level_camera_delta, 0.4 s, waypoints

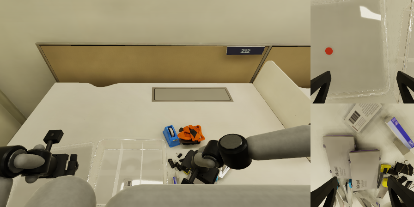R 151 576 209, 6 100 -4, -80 8 60, 68. L -322 535 224, -3 94 35, 100 1 7, 89. Base. Camera 653, 0 70 71, 100 0 0

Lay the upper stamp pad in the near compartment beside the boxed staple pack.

R497500500500500500502 L500500500500500500500 B500500500
